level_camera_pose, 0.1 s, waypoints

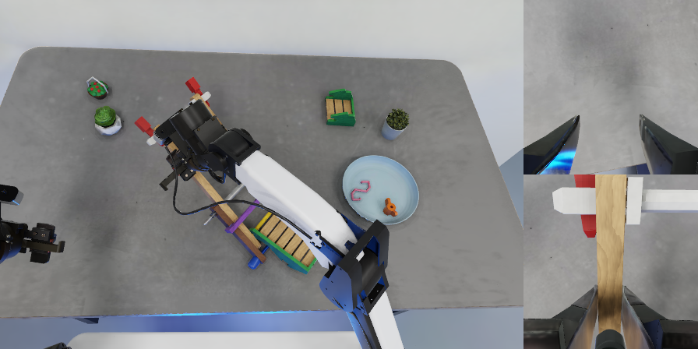R -113 672 397, -44 81 39, 64 -2 76, 16. L -342 645 213, 6 91 41, 99 -1 -13, 47. Camera 842, 7 88 48, 100 -8 0
R472668349456581539564498576016 L414661303506591541599499487047

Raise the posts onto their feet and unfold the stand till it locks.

R474661357461573556582499558000 L414661303506591541599500486048
